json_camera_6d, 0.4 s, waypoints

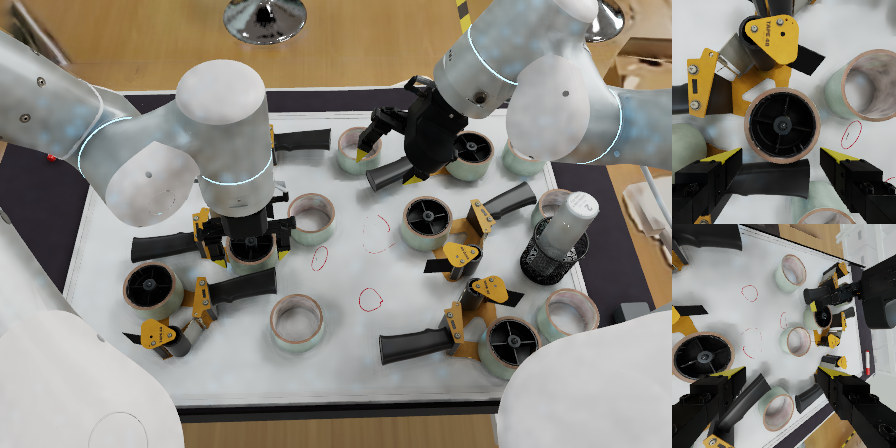R 77 -88 890, -48 47 75, -87 -38 -32, 86. L -143 49 916, -4 54 84, 98 -14 14, 86. Camera 894, 0 -51 -86
{"right": {"position": [0.077, -0.088, 0.890], "rotation": [-0.134, 0.799, -0.586, -0.870, -0.378, -0.317], "gripper": 0.086}, "left": {"position": [-0.143, 0.049, 0.916], "rotation": [-0.191, -0.829, 0.525, 0.981, -0.140, 0.136], "gripper": 0.086}}

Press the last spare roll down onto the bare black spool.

{"right": {"position": [0.078, -0.088, 0.890], "rotation": [-0.133, 0.800, -0.586, -0.870, -0.377, -0.317], "gripper": 0.087}, "left": {"position": [-0.139, 0.009, 0.845], "rotation": [-0.191, -0.831, 0.522, 0.981, -0.144, 0.130], "gripper": 0.087}}
